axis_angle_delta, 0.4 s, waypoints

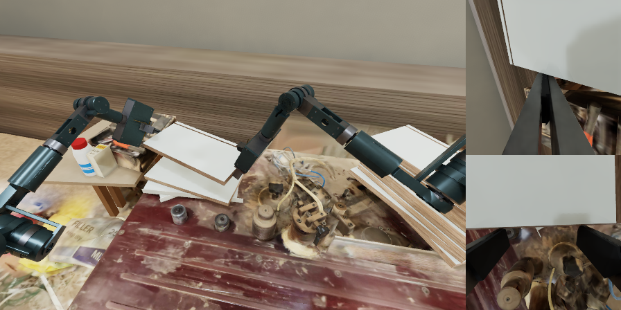R 637 -35 191, 21 32 -92, 85 -53 1, 80. L 835 300 196, 59 -43 -68, -57 38 -73, 0. Base. Camera 105 -1 684, 77 0 -64, 1 -100 0

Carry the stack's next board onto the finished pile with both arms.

right position: 0.9 1.5 -6.9; rotation: 0.50 -0.03 0.86 1.2
left position: 0.3 1.9 -6.8
base: 0.0 0.0 0.0
